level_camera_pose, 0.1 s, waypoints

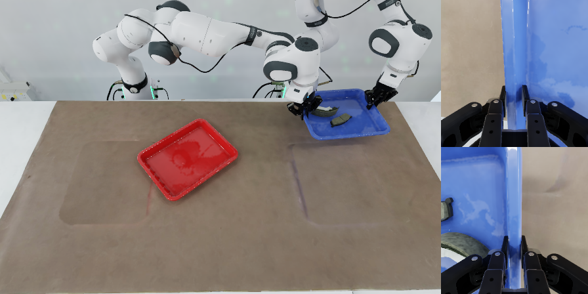R 362 796 736, 26 96 1, -95 26 -14, 17. L 669 803 806, 0 100 0, -99 0 -13, 22. Camera 897, 2 81 58, 100 -2 0
R590699434526596501405526486017 L667701452500600500401500487022

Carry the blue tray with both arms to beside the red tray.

R589692434525597503404525486000 L667692452499600500401499486000
